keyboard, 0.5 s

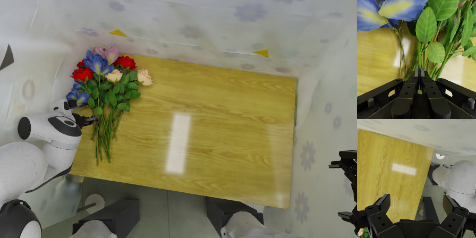R 319 516 -36, 0 100 0, 8 0 -100, 85. L -358 1040 207, 32 92 25, 91 -37 18, 1. Camera 1112, 0 98 20, 100 0 0

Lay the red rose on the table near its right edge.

L> d4 r53 s3 x1
